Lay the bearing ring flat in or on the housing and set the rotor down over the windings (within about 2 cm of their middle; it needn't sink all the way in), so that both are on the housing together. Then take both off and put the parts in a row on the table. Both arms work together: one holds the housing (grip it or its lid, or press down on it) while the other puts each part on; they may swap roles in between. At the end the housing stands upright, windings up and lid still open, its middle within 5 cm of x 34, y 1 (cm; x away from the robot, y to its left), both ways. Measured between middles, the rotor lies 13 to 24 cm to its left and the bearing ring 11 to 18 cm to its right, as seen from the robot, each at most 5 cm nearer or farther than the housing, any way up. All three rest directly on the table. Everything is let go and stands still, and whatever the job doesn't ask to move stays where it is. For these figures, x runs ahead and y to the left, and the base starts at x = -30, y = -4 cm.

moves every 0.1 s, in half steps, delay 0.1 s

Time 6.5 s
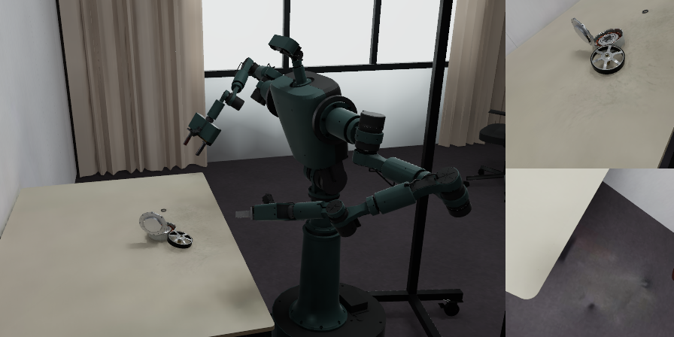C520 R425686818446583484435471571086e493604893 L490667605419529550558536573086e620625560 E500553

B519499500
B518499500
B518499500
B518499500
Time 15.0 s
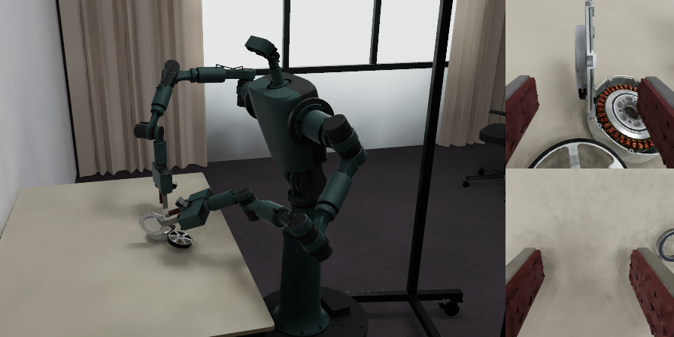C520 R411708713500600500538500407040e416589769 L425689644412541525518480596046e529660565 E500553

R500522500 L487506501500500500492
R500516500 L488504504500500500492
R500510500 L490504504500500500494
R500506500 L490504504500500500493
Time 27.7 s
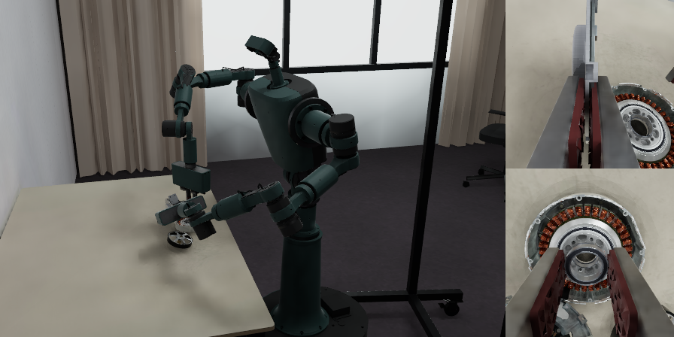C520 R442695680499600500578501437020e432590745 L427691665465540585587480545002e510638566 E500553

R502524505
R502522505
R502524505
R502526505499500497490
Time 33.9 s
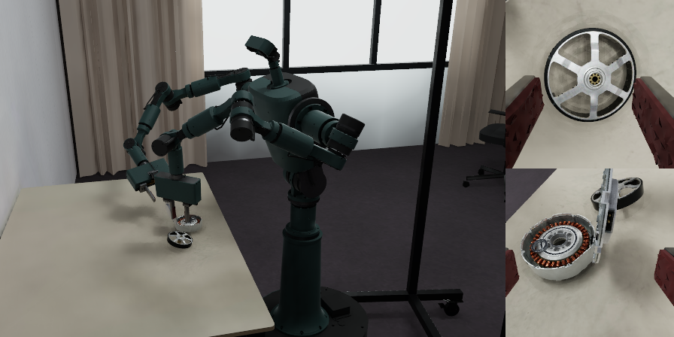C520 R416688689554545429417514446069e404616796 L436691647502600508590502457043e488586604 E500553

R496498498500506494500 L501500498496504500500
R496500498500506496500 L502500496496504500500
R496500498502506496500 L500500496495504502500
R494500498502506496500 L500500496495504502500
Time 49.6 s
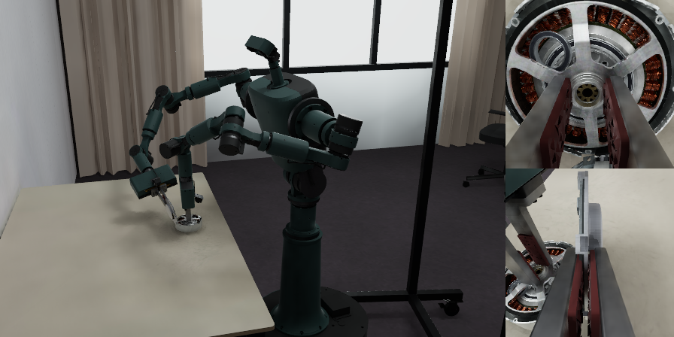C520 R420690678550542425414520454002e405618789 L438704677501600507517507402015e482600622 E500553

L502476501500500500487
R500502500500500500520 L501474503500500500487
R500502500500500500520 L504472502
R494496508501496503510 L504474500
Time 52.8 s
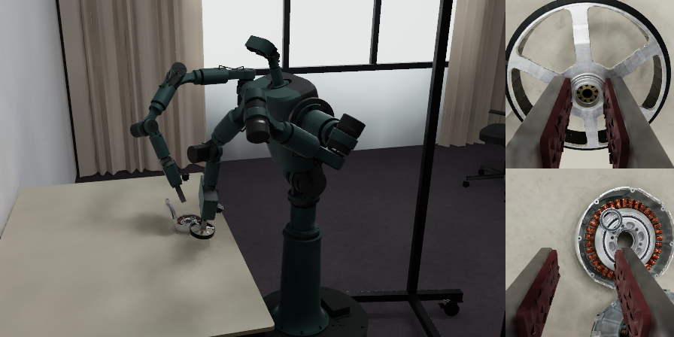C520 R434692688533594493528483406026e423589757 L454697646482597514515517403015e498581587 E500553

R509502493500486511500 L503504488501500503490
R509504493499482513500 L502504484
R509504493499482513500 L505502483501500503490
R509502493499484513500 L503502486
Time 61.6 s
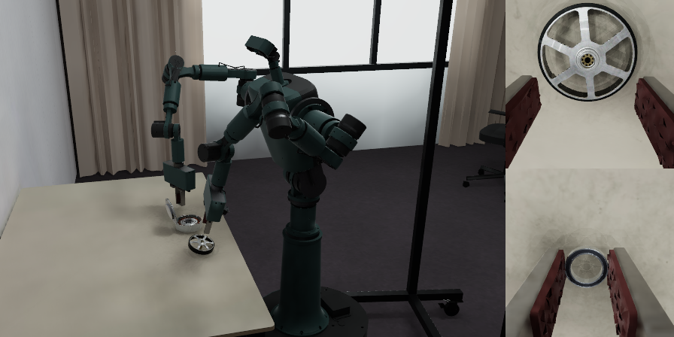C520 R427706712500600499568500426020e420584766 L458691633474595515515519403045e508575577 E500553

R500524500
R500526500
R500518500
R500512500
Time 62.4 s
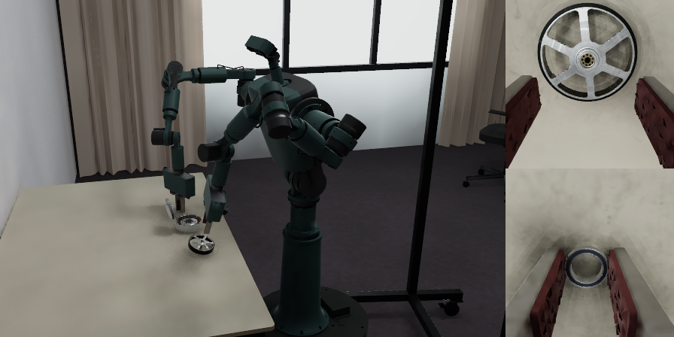C520 R426713712500600499567499426023e419589764 L458691633474595515515519403045e508575577 E500553

R500500500500500500505
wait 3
R500496500
R500492500
R500484500
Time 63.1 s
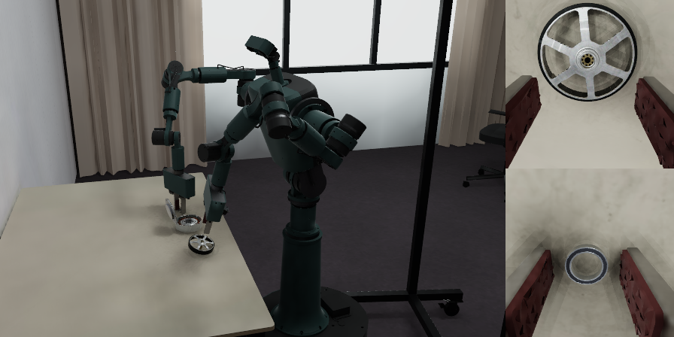C520 R426712712499600499567500426032e419588764 L458691633474595515515519403045e508575577 E500553

R500478500
R500476500500500500505
R500474500500500500505
R500474500500500500505
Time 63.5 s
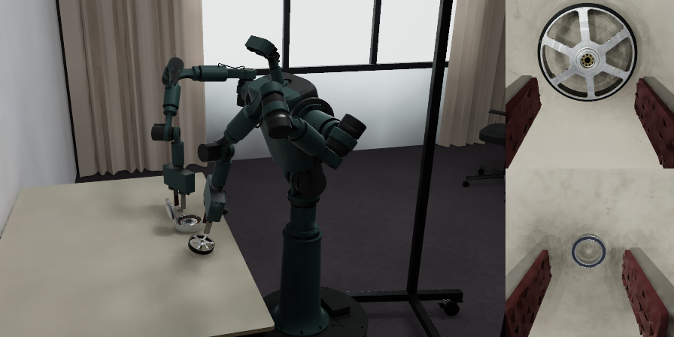C520 R426708712499600499567500426036e420585765 L458691633474595515515519403045e508575577 E500553

R500476500
R500476500
R500474500
R500474500500500500506
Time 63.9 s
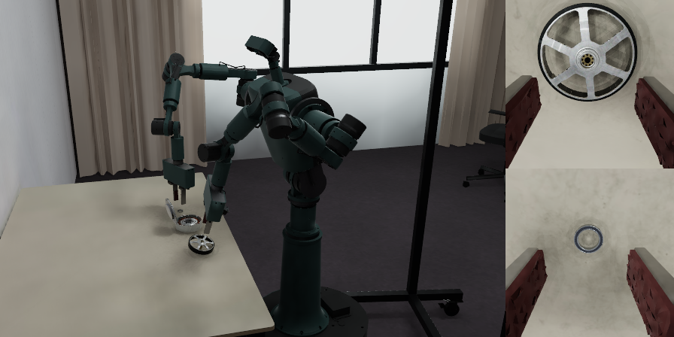C520 R426702712499600499567500426039e420582767 L458691633474595515515519403045e508575577 E500553

R500474500500500500506
R498486499
hold
hold
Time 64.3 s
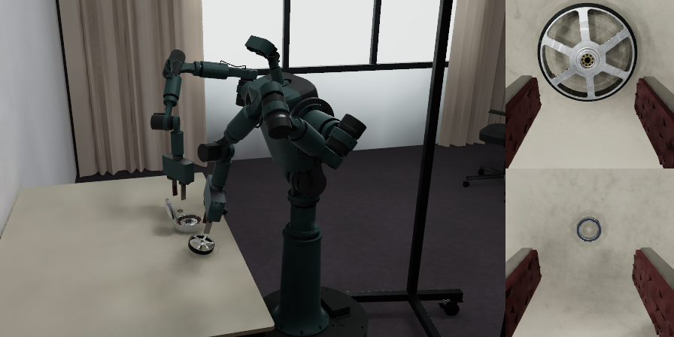C520 R426698712499600499567500426045e421579768 L458691633474595515515519403045e508575577 E500553

hold
hold
hold
hold
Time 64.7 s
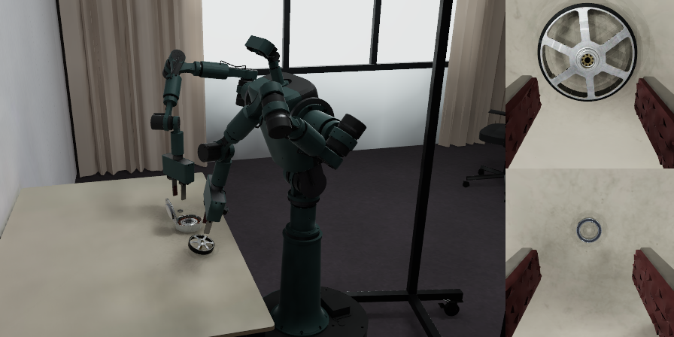C520 R426698712499600499567500426045e421579768 L458691633474595515515519403045e508575577 E500553

hold
hold
hold
hold
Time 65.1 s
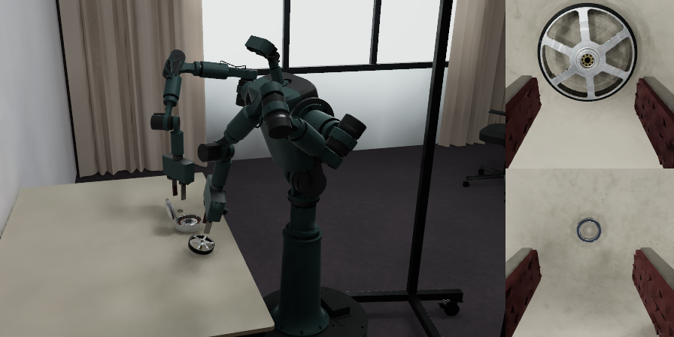C520 R426698712499600499567500426045e421579768 L458691633474595515515519403045e508575577 E500553

hold
hold
hold
hold
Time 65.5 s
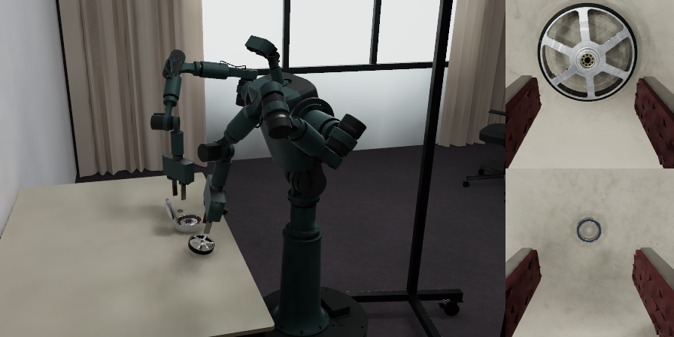C520 R426698712499600499567500426045e421579768 L458691633474595515515519403045e508575577 E500553

done
